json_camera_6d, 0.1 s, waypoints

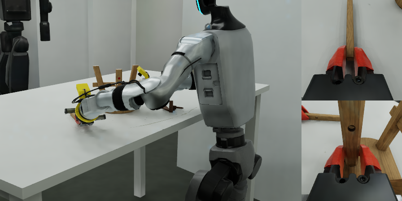R -107 -9 1359, -96 26 -7, -18 -41 89, 19. L -217 61 1230, -36 29 89, 91 -9 40, 10. Camera 352, 1 -97 -23
{"right": {"position": [-0.107, -0.009, 1.359], "rotation": [-0.207, -0.872, -0.443, -0.176, -0.412, 0.894], "gripper": 0.019}, "left": {"position": [-0.217, 0.061, 1.230], "rotation": [-0.198, -0.952, 0.235, 0.913, -0.092, 0.399], "gripper": 0.010}}

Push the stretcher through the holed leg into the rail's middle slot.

{"right": {"position": [-0.108, -0.010, 1.361], "rotation": [-0.210, -0.868, -0.450, -0.170, -0.421, 0.891], "gripper": 0.000}, "left": {"position": [-0.214, 0.063, 1.232], "rotation": [-0.217, -0.945, 0.245, 0.914, -0.108, 0.391], "gripper": 0.000}}
